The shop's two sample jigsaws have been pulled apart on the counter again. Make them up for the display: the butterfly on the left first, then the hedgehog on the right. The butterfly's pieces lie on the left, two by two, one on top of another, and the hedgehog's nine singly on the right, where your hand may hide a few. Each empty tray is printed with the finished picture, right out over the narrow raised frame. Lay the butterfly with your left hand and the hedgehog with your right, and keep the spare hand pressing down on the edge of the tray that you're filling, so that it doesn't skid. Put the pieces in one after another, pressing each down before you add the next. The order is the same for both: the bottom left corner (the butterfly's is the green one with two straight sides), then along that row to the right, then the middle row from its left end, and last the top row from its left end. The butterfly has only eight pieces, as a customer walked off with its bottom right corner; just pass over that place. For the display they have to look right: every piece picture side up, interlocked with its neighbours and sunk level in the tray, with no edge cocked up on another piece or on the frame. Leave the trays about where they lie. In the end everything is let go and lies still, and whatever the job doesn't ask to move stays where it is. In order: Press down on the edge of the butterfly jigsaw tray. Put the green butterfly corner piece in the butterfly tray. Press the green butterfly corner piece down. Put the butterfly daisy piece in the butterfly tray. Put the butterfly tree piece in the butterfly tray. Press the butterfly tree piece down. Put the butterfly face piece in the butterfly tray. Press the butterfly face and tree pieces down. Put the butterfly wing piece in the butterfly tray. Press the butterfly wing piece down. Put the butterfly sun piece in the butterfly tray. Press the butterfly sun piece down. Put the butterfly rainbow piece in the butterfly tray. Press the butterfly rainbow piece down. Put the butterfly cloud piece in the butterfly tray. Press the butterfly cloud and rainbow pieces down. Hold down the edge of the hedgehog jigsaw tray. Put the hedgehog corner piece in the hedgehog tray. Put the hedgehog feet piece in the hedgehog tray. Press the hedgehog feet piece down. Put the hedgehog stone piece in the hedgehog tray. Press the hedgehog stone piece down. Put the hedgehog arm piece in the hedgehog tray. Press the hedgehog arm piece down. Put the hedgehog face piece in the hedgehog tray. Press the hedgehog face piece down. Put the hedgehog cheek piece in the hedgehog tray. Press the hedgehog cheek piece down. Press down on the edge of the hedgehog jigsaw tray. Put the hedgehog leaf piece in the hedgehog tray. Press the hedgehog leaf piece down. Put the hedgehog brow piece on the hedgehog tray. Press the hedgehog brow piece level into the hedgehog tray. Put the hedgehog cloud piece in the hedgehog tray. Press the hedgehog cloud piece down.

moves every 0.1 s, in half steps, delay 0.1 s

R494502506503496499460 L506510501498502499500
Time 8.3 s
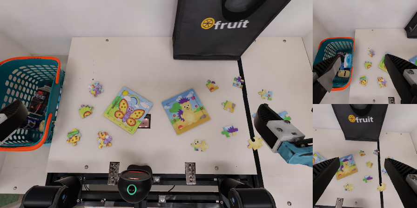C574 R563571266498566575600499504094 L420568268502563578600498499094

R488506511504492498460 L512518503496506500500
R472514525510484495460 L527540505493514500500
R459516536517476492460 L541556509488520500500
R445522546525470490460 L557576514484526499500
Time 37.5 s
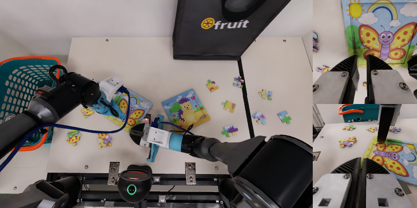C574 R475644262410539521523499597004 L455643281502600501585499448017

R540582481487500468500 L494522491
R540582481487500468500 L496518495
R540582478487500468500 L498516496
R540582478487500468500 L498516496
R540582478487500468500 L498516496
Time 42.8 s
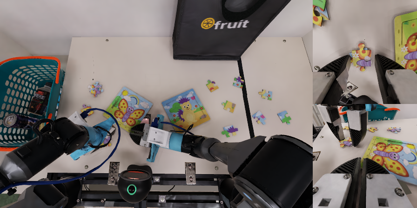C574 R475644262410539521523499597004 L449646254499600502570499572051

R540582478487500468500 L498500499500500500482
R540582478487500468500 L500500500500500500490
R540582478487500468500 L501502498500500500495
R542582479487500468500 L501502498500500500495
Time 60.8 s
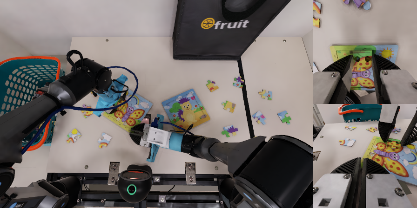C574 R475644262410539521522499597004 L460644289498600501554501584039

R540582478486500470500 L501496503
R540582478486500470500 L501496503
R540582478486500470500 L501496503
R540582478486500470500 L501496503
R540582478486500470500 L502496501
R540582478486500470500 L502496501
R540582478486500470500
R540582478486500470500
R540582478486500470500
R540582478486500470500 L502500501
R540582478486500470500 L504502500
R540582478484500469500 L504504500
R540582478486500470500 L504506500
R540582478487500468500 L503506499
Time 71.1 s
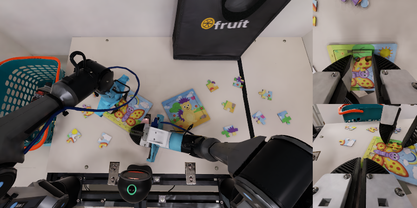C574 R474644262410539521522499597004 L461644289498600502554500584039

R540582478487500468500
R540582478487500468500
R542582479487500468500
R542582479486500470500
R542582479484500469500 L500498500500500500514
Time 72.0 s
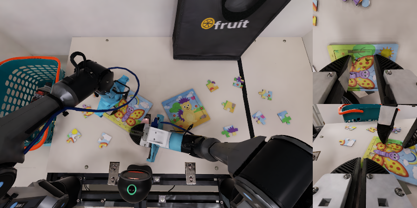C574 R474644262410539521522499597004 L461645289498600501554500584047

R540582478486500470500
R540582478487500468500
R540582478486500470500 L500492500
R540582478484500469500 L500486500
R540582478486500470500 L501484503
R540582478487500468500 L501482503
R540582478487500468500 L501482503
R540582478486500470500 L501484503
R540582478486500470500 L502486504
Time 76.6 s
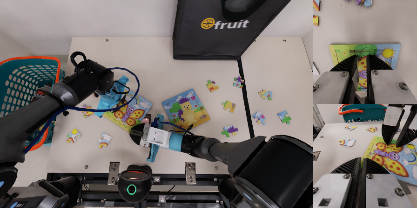C574 R474644262410539521522499597004 L461644289497600500554501584016

R540582478486500470500 L493468512503512499536
R540582478486500470500 L479462515500524500536
R540582478486500470500 L454466528500550500522
R540582478486500470500 L433472539502570501500
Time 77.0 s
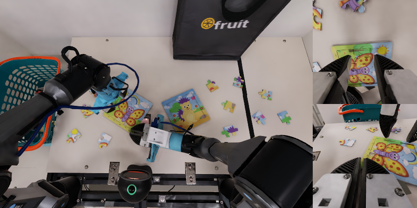C574 R474644262410539521522499597004 L460639291498600502561499579050

R540582478486500470500 L418486548501590503500
R540582478486500470500 L412494554501600503500
R540582478486500470500 L417508554499600502500
R540582478484500469500 L420522552499596502500
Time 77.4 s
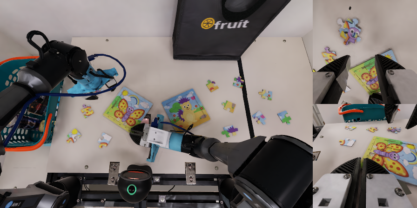C574 R474644262410539521522499597004 L446636300499600504591499542052

R540582478484500469500 L442532537497574501500
R540582478487500468500 L461536528497554501500
R540582478487500468500 L481532519498530499500
R540582478487500468500 L495530516501516498500
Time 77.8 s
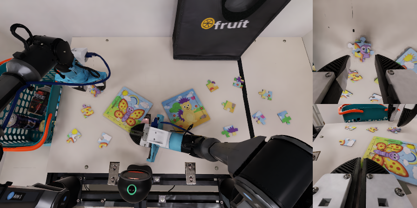C574 R474644262410539521522499597004 L435639304499600501600501503052

R540582478487500468500 L501520513502506497500
R542582479486500470500 L504516509
R542582479486500470500 L503514507
R540582478486500470500 L502512504
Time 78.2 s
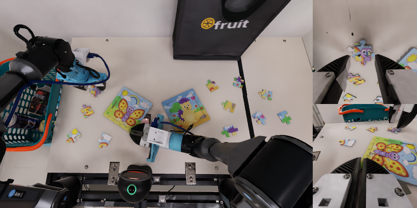C574 R474644262410539521522499597004 L434641305499600502600501498052

R540582478486500470500 L502512504
R540582478484500469500 L504512505
R540582478486500470500 L502512504
R540582478487500468500 L502508501
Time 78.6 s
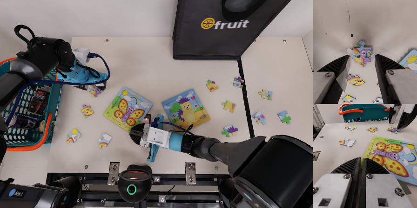C574 R474644262410539521522499597004 L435642306500600502600500498052

R540582478487500468500 L500504500
R540582478486500470500
R540582478486500470500
R540582478487500468500 L498512496
R540582478484500469500 L499522494
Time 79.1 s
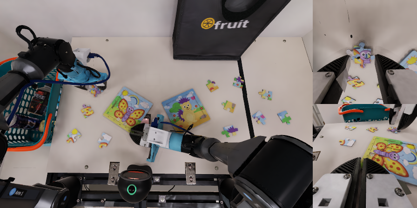C574 R474644262410539521522499597004 L435642306501600502600499498052

R540582478484500469500 L498524496
R540582478487500468500 L498520499
R540582478487500468500 L499510502
R540582478487500468500
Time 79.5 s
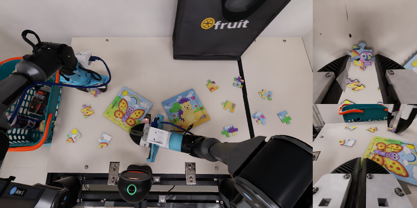C574 R474644262410539521522499597004 L435646306501600502600500498052

R542582479487500468500
R542582479486500470500
R542582479486500470500
R540582478486500470500
R540582478486500470500
R540582478486500470500
R540582478484500469500
R540582478484500469500
R540582478487500468500 L501502498500502500482
R540582478487500468500 L501502498500502500482
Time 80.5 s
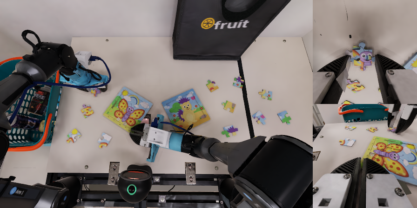C574 R474644262410539521522499597004 L435646306501600503600499498048

R540582478487500468500 L501502498499502502489
R540582478487500468500 L499502497499500502495
R542582479486500470500 L499502497499500502495
R542582479486500470500 L499502497499500502495
R540582478486500470500 L499494497500500500505
R540582478486500470500 L499486497
R540582478486500470500 L512472489500508500500
R540582478484500469500 L525458478499514502500
R540582478486500470500 L558450461500528500500
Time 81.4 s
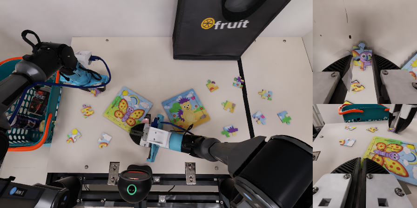C574 R474644262410539521522499597004 L435646306501600503600499497039

R540582478487500468500 L582448445500538500500
R540582478487500468500 L602456434503548499500
R540582478486500470500 L611466428503552499500
R540582478486500470500 L608476429503552499500
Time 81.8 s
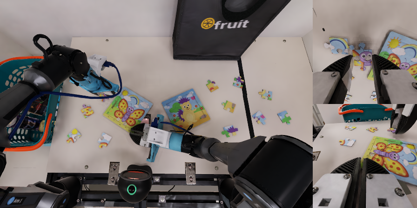C574 R474644262410539521522499597004 L449641297501600502597499475039

R540582478487500468500 L602484434503550499500
R540582478486500470500 L580492451503538499500
R540582478484500469500 L560496464504528498500
R540582478486500470500 L538498484505516496500
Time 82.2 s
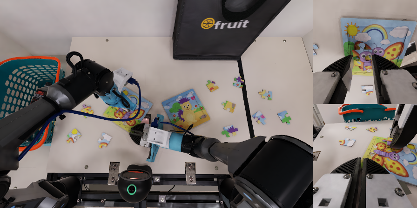C574 R474644262410539521522499597004 L464641286500600499587500451039

R540582478487500468500 L525500494505508496500
R540582478487500468500 L517500499505502496500
R540582478486500470500 L514502500
R540582478486500470500 L512498500
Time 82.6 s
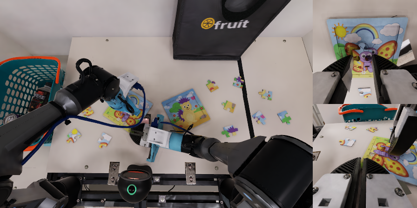C574 R474644262410539521522499597004 L467643284501600500585500447039

R540582478486500470500 L511494502
R540582478486500470500 L510490504
R540582478486500470500 L510488504
R540582478486500470500 L508488503
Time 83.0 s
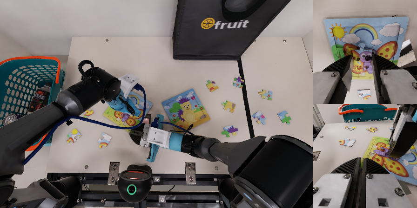C574 R474644262410539521522499597004 L467644284501600501584500446039

R540582478486500470500 L508488503
R540582478484500469500 L508488503
R540582478486500470500 L508488503
R540582478487500468500 L505490503
R540582478487500468500 L504490505
R540582478486500470500 L502492504
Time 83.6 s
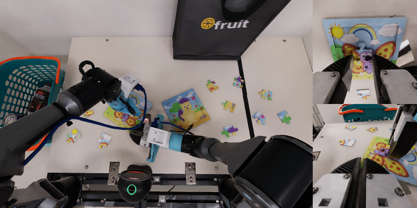C574 R474644262410539521522499597004 L468644284501600501585499447039

R540582478486500470500 L502494504
R540582478486500470500
R540582478486500470500
R540582478484500469500
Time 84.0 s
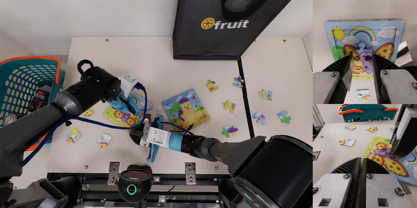C574 R474644262410539521522499597004 L468643284502600502585499447039

R540582478484500469500
R540582478487500468500 L500504496
R540582478487500468500 L503506495
R540582478487500468500 L506508494
R540582478487500468500 L506510494
R542582479486500470500 L503510495
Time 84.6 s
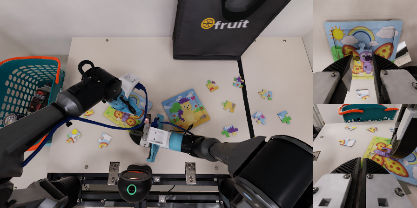C574 R474644262410539521522499597004 L469643284502600502585499447039

R542582479486500470500 L500510496
R540582478484500469500 L499510497
R540582478486500470500 L499510497
R540582478487500468500 L499510497
R540582478487500468500 L499510497
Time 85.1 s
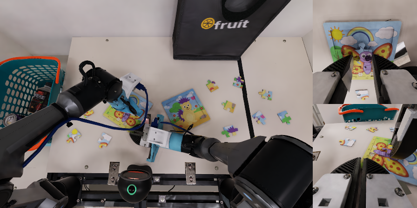C574 R474644262410539521522499597004 L469643284502600502585499447039

R540582478486500470500 L498508496
R540582478486500470500 L499506497
R540582478486500470500 L498504499
R540582478486500470500
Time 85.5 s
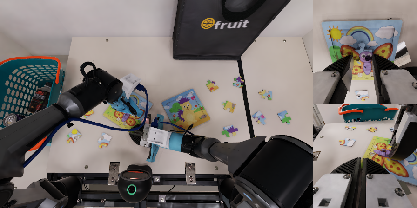C574 R474644262410539521522499597004 L469644284502600502585499447039

R540582478486500470500
R540582478486500470500
R540582478484500469500
R540582478486500470500 L500500500500502500514
R540582478487500468500 L500500500500500500508
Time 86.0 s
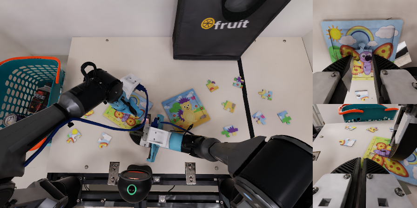C574 R474644262410539521522499597004 L469644284502600502585499447041

R540582478487500468500
R540582478486500470500
R540582478486500470500
R540582478486500470500
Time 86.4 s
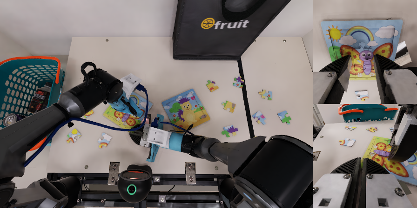C574 R474644262410539521522499597004 L469644284502600502585499447047

R540582478486500470500
R540582478484500469500 L500500500500500500469
R540582478484500469500 L500500500500500500469
R540582478487500468500 L500500500500500500483
R540582478487500468500
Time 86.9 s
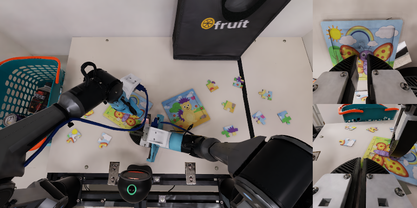C574 R474644262410539521522499597004 L469644284502600502585499447018

R540582478487500468500
R540582478487500468500
R542582479486500470500
R542582479486500470500 L500502500
R540582478486500470500 L500506500
R540582478486500470500 L496514495498500503500
R540582478484500469500 L491520487494502506500
R540582478484500469500 L492516490494500506500
